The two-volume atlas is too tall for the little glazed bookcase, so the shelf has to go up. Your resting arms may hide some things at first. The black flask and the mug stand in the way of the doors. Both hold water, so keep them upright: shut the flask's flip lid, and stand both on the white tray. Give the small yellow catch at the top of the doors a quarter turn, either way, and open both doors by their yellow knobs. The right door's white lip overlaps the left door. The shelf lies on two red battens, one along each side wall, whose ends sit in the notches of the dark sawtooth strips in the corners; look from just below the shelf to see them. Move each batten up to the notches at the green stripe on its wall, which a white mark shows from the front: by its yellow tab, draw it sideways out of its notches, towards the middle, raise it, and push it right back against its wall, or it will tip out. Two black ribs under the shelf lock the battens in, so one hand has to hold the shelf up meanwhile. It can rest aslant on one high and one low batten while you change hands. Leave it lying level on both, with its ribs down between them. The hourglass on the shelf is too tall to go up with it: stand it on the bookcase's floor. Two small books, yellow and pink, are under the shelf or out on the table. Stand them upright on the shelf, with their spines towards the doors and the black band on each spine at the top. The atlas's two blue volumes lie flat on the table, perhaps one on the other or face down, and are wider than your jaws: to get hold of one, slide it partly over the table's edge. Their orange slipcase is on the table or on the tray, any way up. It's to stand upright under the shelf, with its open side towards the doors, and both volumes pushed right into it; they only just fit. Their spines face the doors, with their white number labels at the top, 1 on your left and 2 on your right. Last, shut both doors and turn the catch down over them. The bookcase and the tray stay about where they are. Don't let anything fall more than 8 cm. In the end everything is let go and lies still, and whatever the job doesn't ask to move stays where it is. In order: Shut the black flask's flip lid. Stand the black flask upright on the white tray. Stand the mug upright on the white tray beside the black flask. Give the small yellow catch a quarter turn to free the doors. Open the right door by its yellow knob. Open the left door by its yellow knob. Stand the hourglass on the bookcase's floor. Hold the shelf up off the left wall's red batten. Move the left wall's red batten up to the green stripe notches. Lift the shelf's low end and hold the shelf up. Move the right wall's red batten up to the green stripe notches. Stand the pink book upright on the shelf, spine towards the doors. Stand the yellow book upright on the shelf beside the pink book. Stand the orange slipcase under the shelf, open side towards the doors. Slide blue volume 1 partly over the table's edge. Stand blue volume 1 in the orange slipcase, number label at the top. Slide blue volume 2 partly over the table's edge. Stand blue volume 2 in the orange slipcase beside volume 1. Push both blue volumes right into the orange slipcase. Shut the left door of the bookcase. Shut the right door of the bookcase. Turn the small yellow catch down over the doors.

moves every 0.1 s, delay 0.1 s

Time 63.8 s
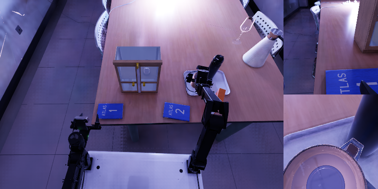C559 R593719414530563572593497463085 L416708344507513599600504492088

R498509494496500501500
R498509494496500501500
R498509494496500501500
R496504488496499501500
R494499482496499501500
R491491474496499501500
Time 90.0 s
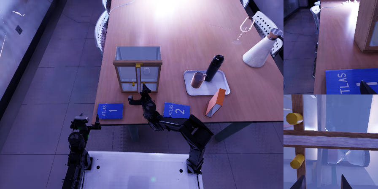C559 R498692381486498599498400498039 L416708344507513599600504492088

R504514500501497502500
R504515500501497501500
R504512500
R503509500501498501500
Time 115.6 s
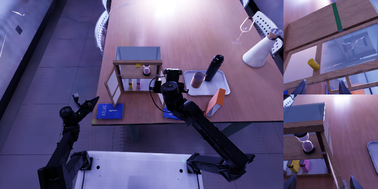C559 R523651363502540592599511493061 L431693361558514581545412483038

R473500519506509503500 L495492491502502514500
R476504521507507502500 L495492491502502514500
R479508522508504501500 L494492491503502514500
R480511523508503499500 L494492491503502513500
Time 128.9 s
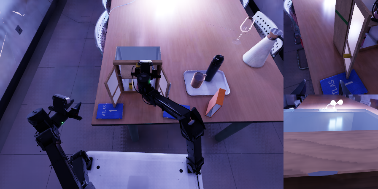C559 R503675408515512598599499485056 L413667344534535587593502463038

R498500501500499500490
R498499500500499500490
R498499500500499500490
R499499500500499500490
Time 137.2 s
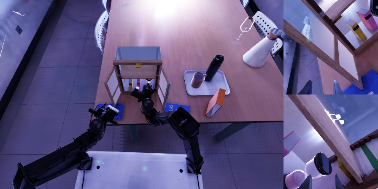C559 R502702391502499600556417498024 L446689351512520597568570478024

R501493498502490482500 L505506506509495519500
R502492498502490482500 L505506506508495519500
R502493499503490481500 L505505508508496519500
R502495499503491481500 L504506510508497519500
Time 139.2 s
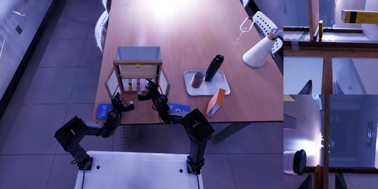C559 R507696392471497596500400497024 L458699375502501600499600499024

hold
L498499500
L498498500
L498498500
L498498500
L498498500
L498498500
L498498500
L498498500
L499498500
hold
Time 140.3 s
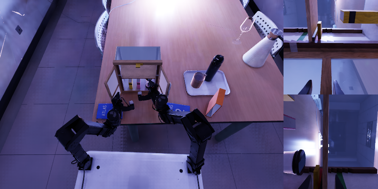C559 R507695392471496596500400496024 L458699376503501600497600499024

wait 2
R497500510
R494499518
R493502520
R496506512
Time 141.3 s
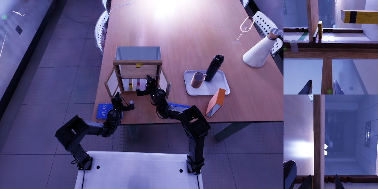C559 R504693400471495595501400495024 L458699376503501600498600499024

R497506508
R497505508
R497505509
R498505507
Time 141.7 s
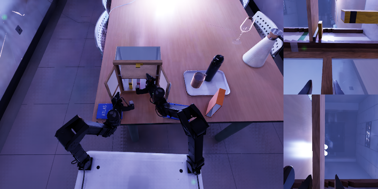C559 R503693403470495595501400495024 L458699376503501600498600499024

R499505504
R499505502
R499504502
R499504502
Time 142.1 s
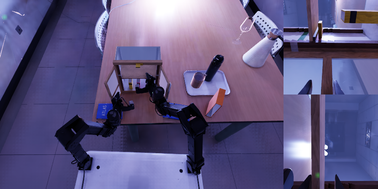C559 R503694404470495595500400495024 L458699376502501600498600499024

R499504501
R499505501
R500505501
R500505501
R500505501
R500505501
R500505501
R499505501
R499503501
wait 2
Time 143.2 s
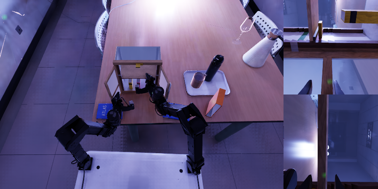C559 R503695404470496595500400496024 L458699376502501600498600499024

R500499501499500500475
R500500500499500500475
R500500500499500500489
R500499500500500501493
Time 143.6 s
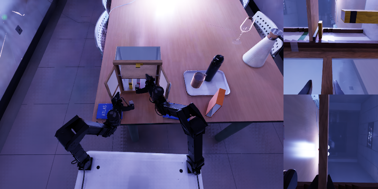C559 R503695405470497595499400497007 L458699376502501600498600499024

R500499500500500501493
R500499500500500501493
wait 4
R500490499
R501481499
R501468500
R500456500
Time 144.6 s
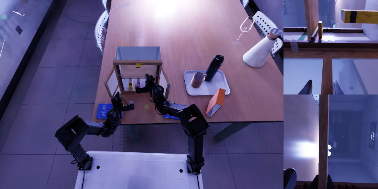C559 R503694404470499596499400499007 L458699376502501600498600499024

R500464499503500501493
R501471499503500501493 L506498513500495500500
R501474499 L512495526500490500500
R501467499 L514499530499489501500
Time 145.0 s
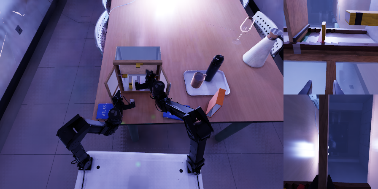C559 R503684405470500596499400500007 L460697379498499600499600501024

R501469499504500501493 L509503520498492502500
R501475499503500501493 L507503517498493501500
R500479499 L508501517499493501500
R500477499 L508502516498494501500
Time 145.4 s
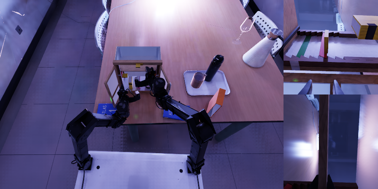C559 R503678405470500596499400499007 L464696387488499599499600501024

R501476499504500501493 L506503512498495501500
R501479499504500501493 L504503510498496501500
R501480499504500501493 L504504508499497501500
R501480499504500501493 L503503507499497501500
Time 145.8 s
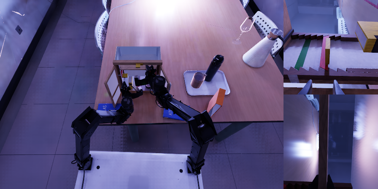C559 R503674405470501595499400500007 L467695392481499598499600501024

R501478499504500501493 L503503507499498501500
R501477499505500502493 L504502507499498501500
R501476499505500502493 L504503507498498501500
R501476498506500502493 L502504505498498501500
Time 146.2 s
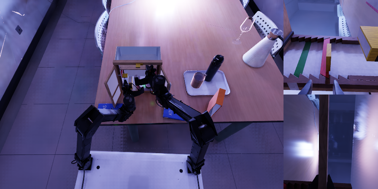C559 R503674405470502595499400502007 L468695395478499598499600501024

R501477498506500502493 L501504502
R501480499506500501493 L500505501
R501484499505500501493 L501504500
R501484499505500501493 L501503501
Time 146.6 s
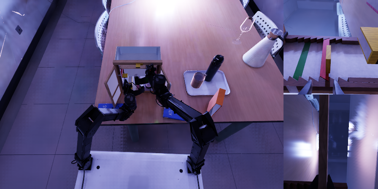C559 R503671405470501595499400501007 L469695396476500597499600500024

R500484499505500501493 L501504501
R501484499505500501493 L501504501
R501484499505500501493 L500504500
R500485499504500501493 L500503500
R500485499504500501493 L500503500
R501485499504500501493 L500503500
R501487499504500501493 L500503500
R501487499504500501493 L500503500
R501486499504500501493 L501503500
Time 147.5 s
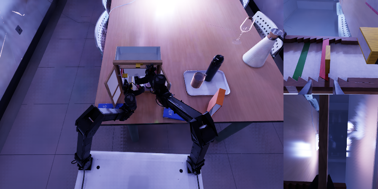C559 R503671405470501595499400500007 L469695396476500597499600500024

R501486499504500501493 L500502500
R501486499504500501493
R501486499504500501493
R501487499504500501493
R500488499504500501493
R500491499
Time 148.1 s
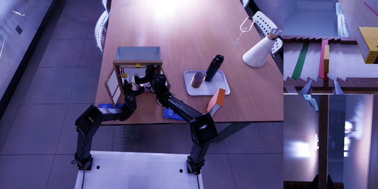C559 R503670405470499595500400499007 L469695396476500597499600500024

R500494499
R500494499
R500494499
R501494499
R501494499
R500495499
R500495499
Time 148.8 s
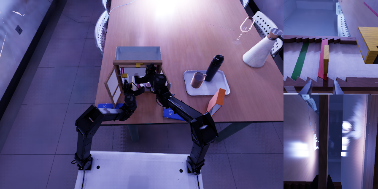C559 R503669405470498595500400498007 L469695396476500597499600499024

R500495500
R500495500 L499501506
R500495500 L498500511
R500496500 L496499517
R500496499 L496498517
R500496499 L497499515
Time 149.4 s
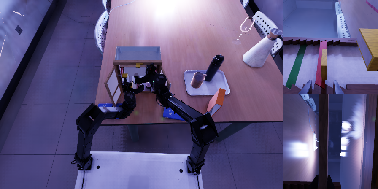C559 R503669405470498595500400498007 L468696399476501597498600499024

R500497500 L499499509
R500497500 L500499508
R500497499 L499498508
R500497500 L498498509
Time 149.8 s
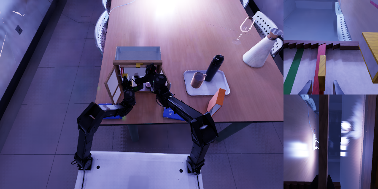C559 R503668405470498595500400498007 L467696404476501597498600499024

R501497500 L498498508
R501497500 L499498508
R500497499 L499498508
R500497499 L499498506
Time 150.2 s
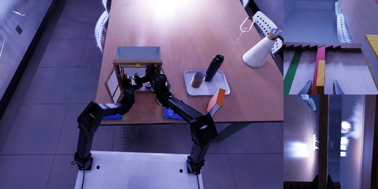C559 R503668405470498595500400497007 L466697406476501597498600499024

R500497500 L500498503
R500497499 L501498501
R500497499 L501498501
R500497500 L501498501
R500497500 L501498501
R500497500 L501497501
R500497499
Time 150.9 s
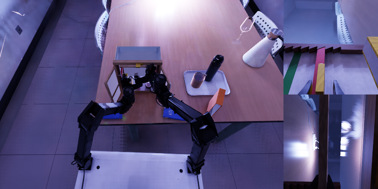C559 R503668405470498595500400497007 L466696408476501597498600499024

R500497499
R501498500
R501498500
R500498499
R500498499
R500498499
hold
R500498500
R501498500
R500498500
R500498499
R500498499
hold
R500498500
R500498500
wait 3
L500500500500500501476
L500500500500500501476
L500500500500500501490
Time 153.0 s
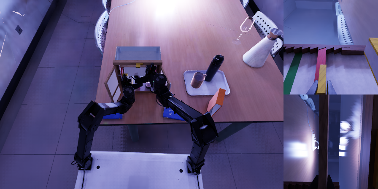C559 R503668405470497595500400497007 L466696408476501597499600499010

L499500500500500501494
L500500500500500501494
L500500500500500500494
hold
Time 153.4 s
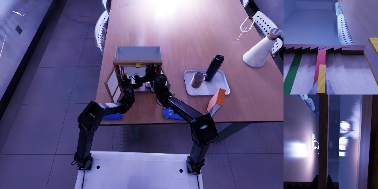C559 R503668405470497595500400497007 L466696408476501597498600499007

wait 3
L503500500
L506500500
L508500500
L508499500
L508499500
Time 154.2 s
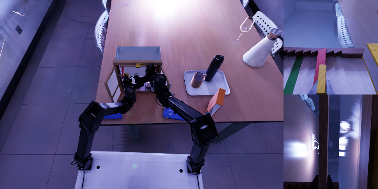C559 R503668405470497595500400497007 L468696408477501597498600499007

L507500499
L504501499
hold
hold
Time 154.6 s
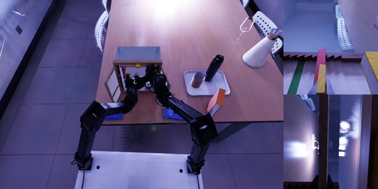C559 R503668405470497595500400497007 L471696408477500597498600499007

hold
hold
hold
L500497500
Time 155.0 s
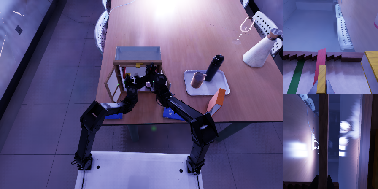C559 R503668405470497595500400497007 L471696408477500597498600499007

L500494500
L500494500
L499492499
L499488499
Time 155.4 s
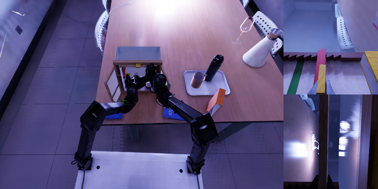C559 R503668405470497595500400497007 L471696408477501597497600498007

L499487499
L499487499
L499489499
L500489499
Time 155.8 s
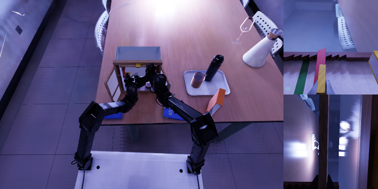C559 R503668405470497595500400497007 L471693408477501597498600498007

L500489499
L499487499
L499487499
L499488499
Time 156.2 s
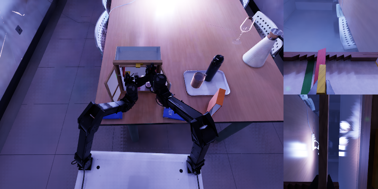C559 R503668405470497595500400497007 L471691408477501597497600498007

L499489499
L499488499
L499488499
L499488499
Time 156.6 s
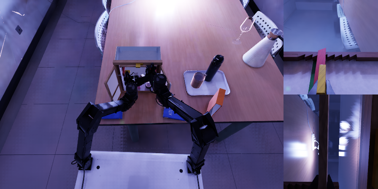C559 R503668405470497595500400497007 L471688408477501597497600498007

L499489499
L499491499
L499494499
L500495499
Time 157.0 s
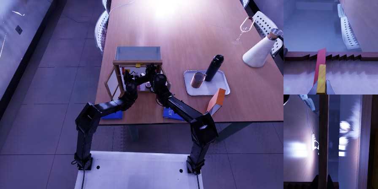C559 R503668405470497595500400497007 L471686408477501597497600498007

L500495499
L499495499
L500495499
L499495499
L499495499
L499495499
L499495499
L499495499
L500497499
hold
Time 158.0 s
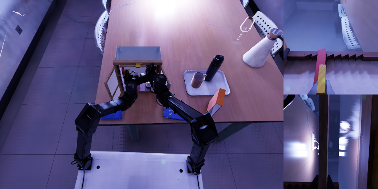C559 R503668405470497595500400497007 L471685408477501597498600499007

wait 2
L499499500500499500494
L498499500500498500494
L496500500500496499494
L495500500500494499494
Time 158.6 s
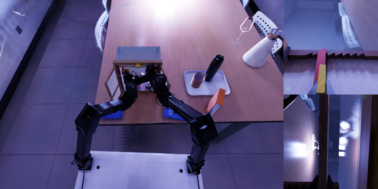C559 R503668405470497595500400497007 L470684407475501597498600499007

L496503501500495500494
L496505502500496500494
L495505502500499500494
L494503502500502500494
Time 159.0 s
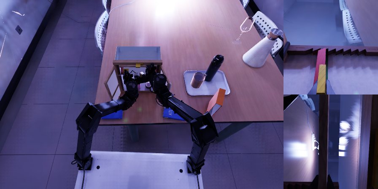C559 R503668405470497595500400497007 L469684407470500595498600499007

L493503502500504500494
L491500501
L489500501
L490500500
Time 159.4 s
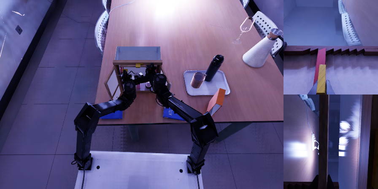C559 R503668405470497595500400497007 L467685408474501596497600498007

L493500500
L494500500
L494500500
L495500500
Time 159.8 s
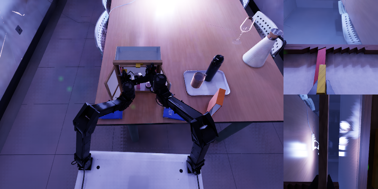C559 R503668405470497595500400497007 L466685408475501597497600499007

L495500500
L495500500
L495500500
L495500500
L495500500
L495500500
L495500500
L495500500
L496500500
L496500500
L496500500
L496500500
L496500500
L496500500
L496500500
L496500500
L496500500
L496500500
L496500500
L497500500
L497500500
L497500500500499500518
L497500500500499500518
L505500501500503500512
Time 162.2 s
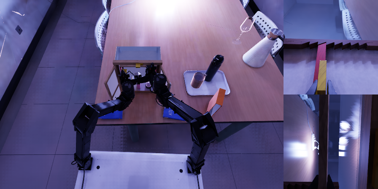C559 R503668405470497595500400497007 L464685408472500596499600499016

L505503501499503501500
L505502501499503501500
L505502501499503501500
L505503501499503501500
L505503501499503501500
L505503501499503501500
L505502501499503501500
L505503501499503501500
L505503501499503501500
L505503501499503501500
L505502501499503501500
L506503492499503501500
L508504484499503501500
L510506472
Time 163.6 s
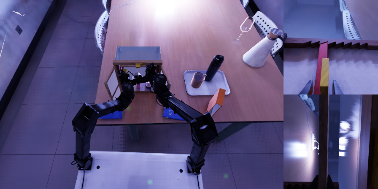C559 R503668405470497595500400497007 L464684406472500596499600500023

L513508465
L513506476499504501500
L514503476500508502500
L524500470501517502500
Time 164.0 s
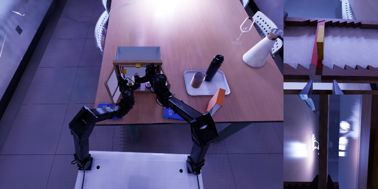C559 R503668405470497595500400497007 L461686396465501594500600499023

L530498467501520502500
R500506500500500501493 L530492467502523500500
R500511500500500503493 L528489467502525499500
R500514500500500504493 L529488472503524498500
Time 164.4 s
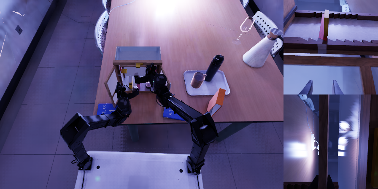C559 R503668404470496595501400496007 L459684382473500596500600500023

R500526501499500506493 L525488473500526502500
R500535501498500508493 L519487471497528506500
R499527501498500506493 L521491480497524506500
R499523501499500506493 L527503491498518505500
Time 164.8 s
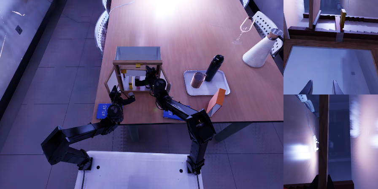C559 R503675404470494595507400496007 L457677373486498599502600502023

R501522501501500507493 L529510497498515504500
R501527501500500507493 L529506498499514503500
R500524500499500505493 L529505498499514503500
R500516500500500504493 L528504498499515503500
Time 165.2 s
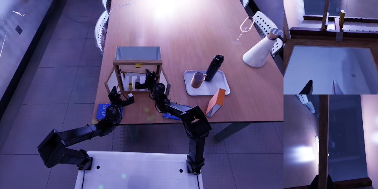C559 R503684404471492595514401496007 L456677371490499599500600501023

R500513500500501504493 L528504498499515503500
R500514500 L528504498499514502500
R501513500 L528504497499514502500
R500513500 L528504497499514502500
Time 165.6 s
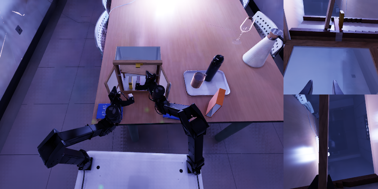C559 R503688405472490595519402495007 L457677371490500600500600500023

R500513500 L528504497499514502500
R500514500 L528503497499514502500
R500515500 L528503498500514502500
R500515500497500500493 L528503498500514502500
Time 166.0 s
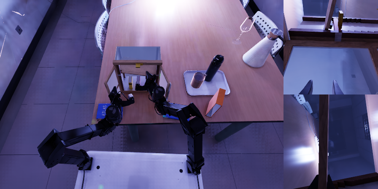C559 R503689405472487595520402493007 L457677371490500600499600500023

R500514500496500499493 L528503498500514502500
R500513500497500499493 L528504498499514502500
R500510500 L528504497499514502500
R500509500 L528504497499514502500
